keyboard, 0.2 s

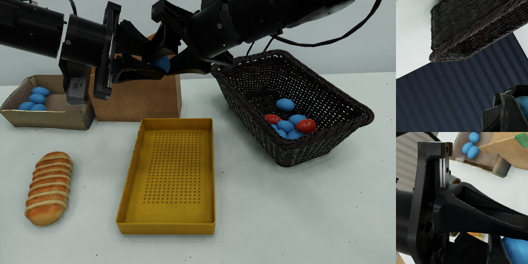R -60 201 387, -79 55 28, 62 70 37, 36. L -67 209 389, 86 45 23, 1 -46 89, 26. Camera 416, -2 66 75, 100 2 0

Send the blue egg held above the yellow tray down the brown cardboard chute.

R> z13 L> x26
